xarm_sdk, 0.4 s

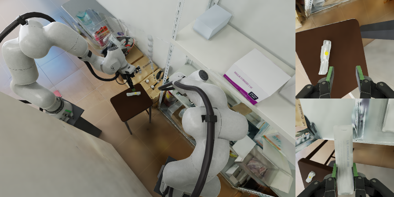R 524 -226 838, 0 32 -95, -34 -89 -30, 30. L 389 79 848, -19 -43 -88, -62 -64 45, 48. Camera -24 -264 1938, 33 17 -93, 46 -89 0
right.set_servo_cartesian([524.4, -225.7, 837.9, -162.2, 6.5, -19.1])
right.set_gripper_position(285)
left.set_servo_cartesian([389.2, 78.5, 848.0, 153.2, -8.5, -39.9])
left.set_gripper_position(452)

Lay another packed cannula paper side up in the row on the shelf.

right.set_servo_cartesian([574.4, -263.3, 807.8, -173.2, -1.9, -20.9])
right.set_gripper_position(0)
left.set_servo_cartesian([381.3, 101.1, 819.9, 167.9, -5.7, -49.3])
